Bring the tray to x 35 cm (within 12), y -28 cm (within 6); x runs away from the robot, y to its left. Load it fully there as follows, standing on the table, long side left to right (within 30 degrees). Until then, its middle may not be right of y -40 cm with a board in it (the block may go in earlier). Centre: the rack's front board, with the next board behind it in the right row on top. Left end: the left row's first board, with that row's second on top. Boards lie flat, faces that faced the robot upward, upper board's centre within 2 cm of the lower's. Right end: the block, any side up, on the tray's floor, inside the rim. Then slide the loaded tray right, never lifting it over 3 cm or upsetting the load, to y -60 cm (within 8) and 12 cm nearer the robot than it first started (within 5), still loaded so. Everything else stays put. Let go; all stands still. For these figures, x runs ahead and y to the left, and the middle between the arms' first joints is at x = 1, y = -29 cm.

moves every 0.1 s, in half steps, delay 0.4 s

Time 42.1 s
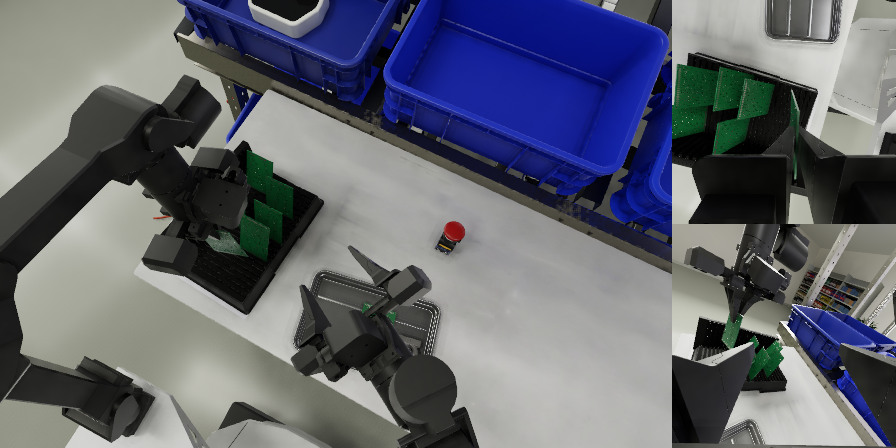C567 R498634292447509585575457551078 L459652309520597487477492403001

L559460478495462485499
L559458481495460485499
L559460481494462487499
L558458480494462487499
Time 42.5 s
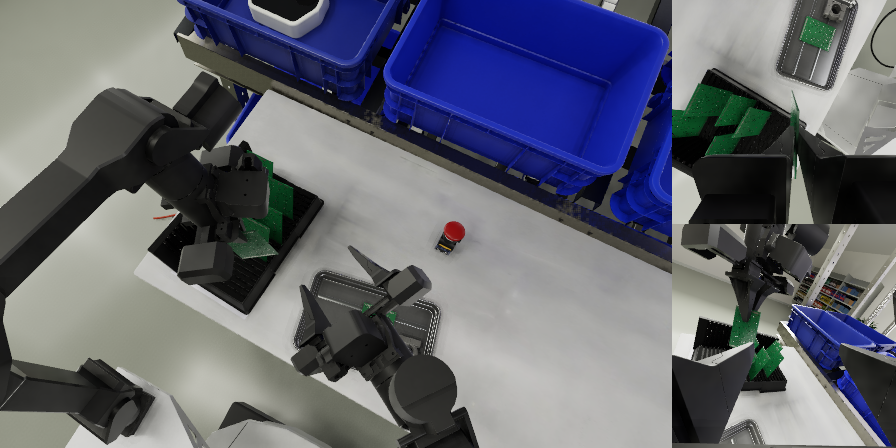C567 R498634292447509585575457551078 L469645305529595490500489401001

L558458480495462485499
L558458480495460488499
L535474488497476494499
L511490497499492497499
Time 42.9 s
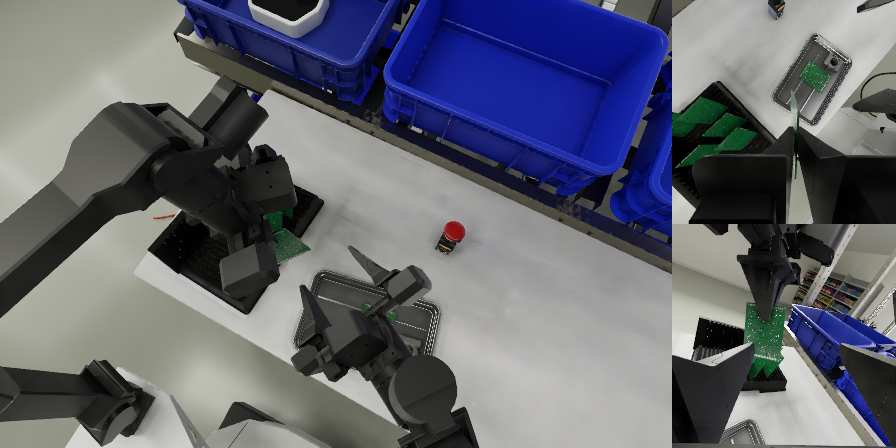C567 R498634292447509585575457551078 L483637300540592497528484405001

hold
hold
hold
hold
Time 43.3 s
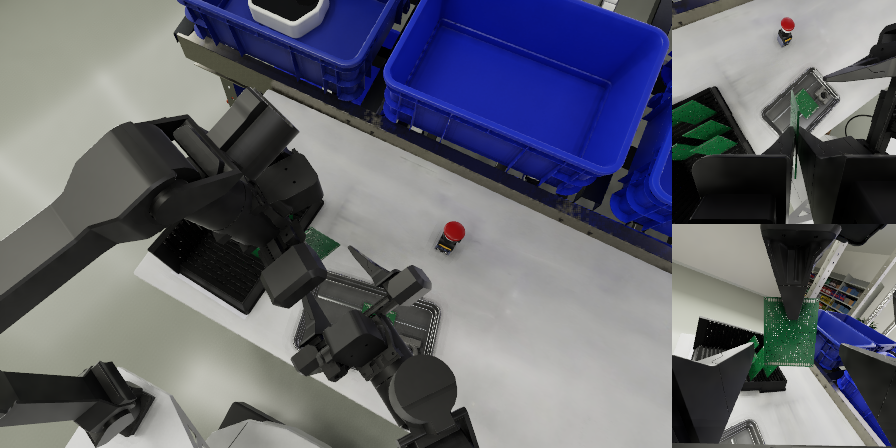C567 R498634292447509585575457551078 L491630297545589504547480414001

R497502505500500500494
R491502511502500501494
R489504512
R490502510499500502500
R491500511
